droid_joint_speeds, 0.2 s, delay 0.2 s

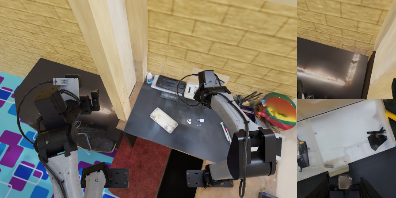R joints 6 92 60 -38 16 38, 352 -239 78, 36 -25 -90, -57 -82 0, 34. L joints 18 52 65 -48 15 9, 274 271 299, 83 -1 -55, 0 -100 1, 98. Camera -12 33 868, 42 1 -91, 0 -100 -1

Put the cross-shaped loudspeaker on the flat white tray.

[-0.15, 0.06, -0.16, 0.48, -0.16, -0.49, 0.71, 0.00, 0.00, 0.00, 0.00, 0.00, 0.00, 0.00]
